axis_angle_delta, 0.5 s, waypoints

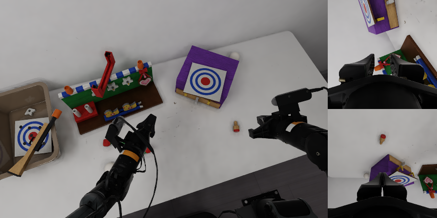R 241 -330 207, 54 -5 -84, 4 100 -3, 0. L 350 -29 156, 73 -59 -34, -9 41 -91, 28. Camera 130 -7 767, 37 -11 -92, -30 -96 0

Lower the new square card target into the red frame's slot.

right position: -3.7 -1.0 -0.8; rotation: 0.04 -0.30 -0.95 9.5; gripper: 0.0
left position: 2.2 -12.1 -3.3; rotation: -0.98 -0.17 -0.01 21.4; gripper: 2.9
